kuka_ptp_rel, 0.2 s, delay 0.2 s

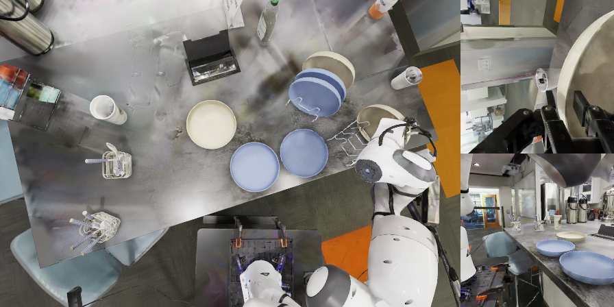R joints -16 22 -23 -102 -104 170 28, 646 -453 227, 52 -72 -46, -28 37 -89, 28. Camera 450 206 988, 10 -6 -99, 2 -100 6

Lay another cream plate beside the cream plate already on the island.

PTP_REL {A1 -0.36, A2 0.02, A3 0.35, A4 0.07, A5 -0.61, A6 0.11, A7 0.54}
GRIP(0.2)
